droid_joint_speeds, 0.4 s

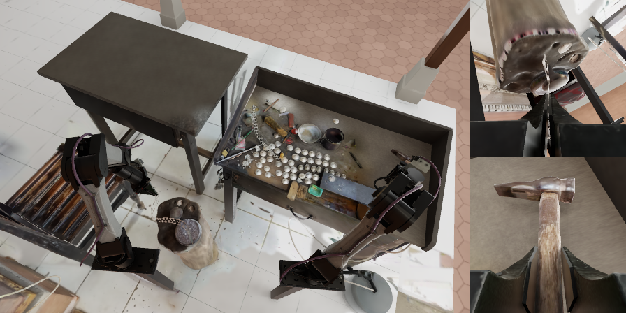R joints -45 121 56 48 -7 -2, 391 -676 54, 76 -59 -29, -61 -79 -1, 26. L joints 15 123 57 -28 26 -18, 280 299 -64, 5 -44 -90, 55 -73 39, 1. Camera -147 -41 969, 52 2 -85, 8 -100 3

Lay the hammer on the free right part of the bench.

[0.00, 0.21, 0.00, 0.20, 0.01, 0.00, 1.00, -0.04, 0.18, 0.00, 0.16, -0.01, -0.04, 1.00]
